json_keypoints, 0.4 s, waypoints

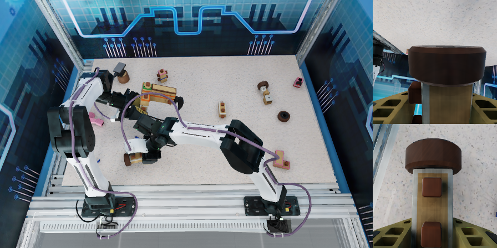R 182 180 70, -9 51 -85, 97 22 3, 31. L 343 175 158, -4 -84 -55, 99 6 -15, 42. Camera -165 -2 933, 49 1 -87, -1 -100 -2
{"right": {"points": [193.2, 118.0, 172.8, 157.3, 174.0, 69.7, 207.1, 185.4, 71.2]}, "left": {"points": [347.3, 275.1, 223.6, 373.6, 176.6, 153.0, 312.3, 173.0, 162.6]}}

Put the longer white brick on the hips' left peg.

{"right": {"points": [177.1, 93.3, 232.6, 174.7, 121.6, 114.5, 208.6, 136.3, 123.5]}, "left": {"points": [347.3, 275.1, 223.7, 367.3, 176.3, 154.1, 318.6, 173.4, 161.6]}}
